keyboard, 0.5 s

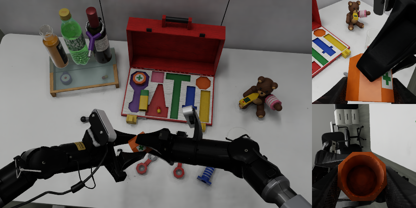R -26 683 222, -91 32 26, 31 95 -9, 44. L -45 684 213, 80 52 29, 45 -22 -86, 44. Camera 954, 0 91 42, 100 0 0

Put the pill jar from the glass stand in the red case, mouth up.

R> f1 w1 i1 x44 L> s1 z10
